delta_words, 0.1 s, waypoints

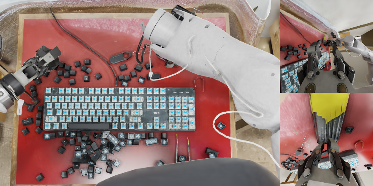R 84 984 337, 7 99 12, 85 1 -53, 8. L -215 827 292, 68 20 70, 40 -91 -13, 35. Camera 1005, 0 97 22, 100 0 0

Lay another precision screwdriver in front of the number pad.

R right 1 down 2 away 2 tipaway 0 close 1 L right 0 tipaway 0 open 1
